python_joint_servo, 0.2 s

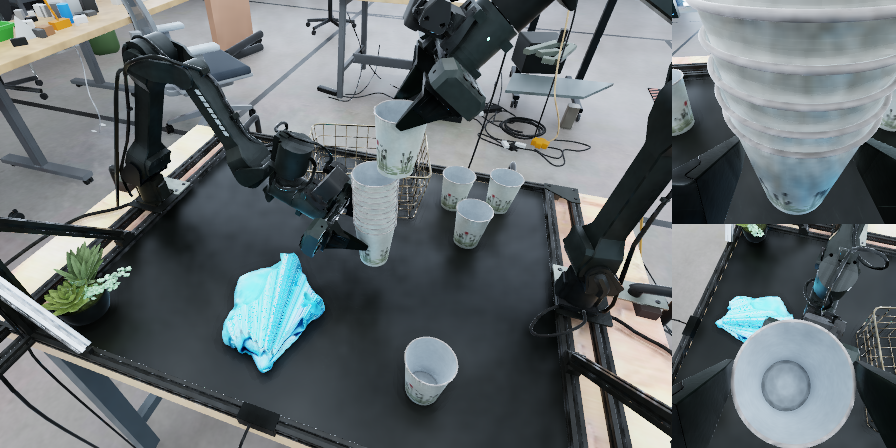R joints 13 88 115 -78 -1 -2, -76 -117 372, -15 62 -77, 97 24 0, 74. L joints -6 115 57 41 0 0, -58 -78 122, -11 -95 -30, -99 11 0, 65. Camera -550 -184 593, 70 24 -67, 32 -95 0
right.servo_j([0.220, 1.534, 2.005, -1.360, -0.017, -0.027])
right.gripper.move(0.074)
left.servo_j([-0.099, 1.999, 0.987, 0.713, 0.003, 0.004])
left.gripper.move(0.065)

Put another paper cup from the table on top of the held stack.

right.servo_j([0.172, 1.596, 2.007, -1.297, 0.000, -0.007])
right.gripper.move(0.072)
left.gripper.move(0.061)
